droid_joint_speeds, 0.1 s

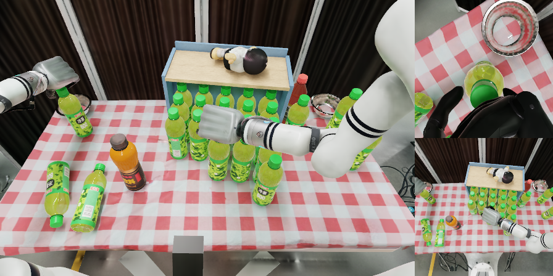R joints 91 -70 -22 -106 -62 61 -54, 421 -27 201, 21 -3 -98, 18 98 1, 43, tips -36 94 115, -53 128 134, -44 85 76, -55 85 59, -71 83 44. L joints -42 -72 -24 -47 106 25 7, 578 480 198, 10 20 -97, 89 -46 0, 46, tips 30 93 118, 50 129 136, 51 84 90, 60 82 69, 72 87 49. Camera -20 -15 704, 64 3 -76, 5 -100 0

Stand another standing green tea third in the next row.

[0.13, 0.32, -0.02, -0.20, -0.02, -0.07, 0.03, 0.50, -0.004, -0.008, 0.009, -0.001, 0.011, 0.002, 0.000, 0.000, 0.000, 0.000, 0.000, 0.000, 0.000, 0.000, 0.000, 0.00, 0.00, 0.00, 0.00, 0.01, 0.02, -0.01, 0.94, 0.000, 0.000, 0.000, 0.000, 0.000, 0.000, 0.000, 0.000, 0.000, 0.000, 0.000, 0.000, 0.000, 0.000, 0.000]
